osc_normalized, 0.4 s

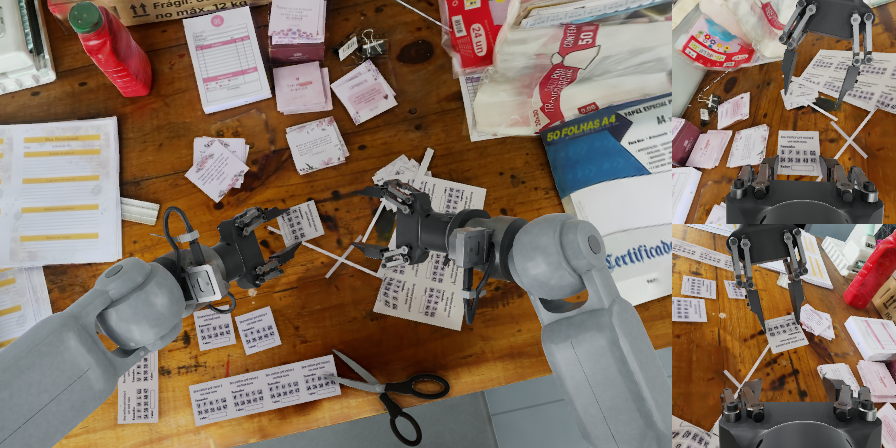R 431 -67 76, 43 64 -64, 89 -20 40, 70. L 437 26 75, 35 -65 -68, -92 -13 -36, 48. Camera 168 20 1200, 23 -5 -97, -21 -98 0

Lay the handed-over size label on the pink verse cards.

[0.017, 0.079, -0.009, -0.018, -0.011, 0.028, -0.55, -0.016, -0.121, 0.024, 0.069, -0.049, -0.375, 0.15]
